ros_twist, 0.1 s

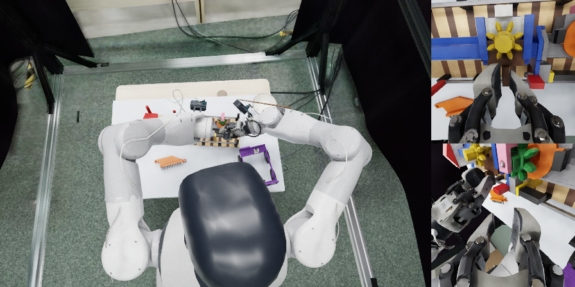R 452 -40 123, 10 78 -61, -18 -59 -79, 22. L 483 54 86, 34 -1 -94, -12 -99 -3, 10. Camera 9 16 1235, 33 -2 -94, -5 -100 0

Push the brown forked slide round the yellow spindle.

right_twist: {linear: {x: 0.000, y: 0.000, z: 0.000}, angular: {x: 0.00, y: 0.00, z: 0.00}}
right_gripper: {position: 0.023}
left_twist: {linear: {x: 0.011, y: 0.001, z: -0.002}, angular: {x: -0.06, y: -0.05, z: -0.09}}
left_gripper: {position: 0.000}
